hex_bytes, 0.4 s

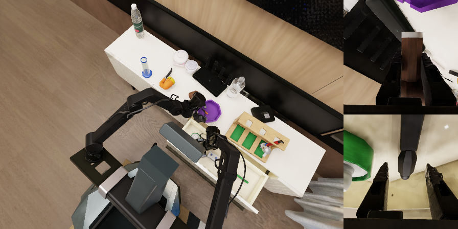R 154 1073 146, -37 93 -2, 9 1 -100, 41. L 153 884 402, 43 63 65, -82 58 -2, 24. Camera 1140, 0 94 33, 100 0 0

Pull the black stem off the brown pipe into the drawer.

8008176A97ED7FC80A950803805800800800800FFF
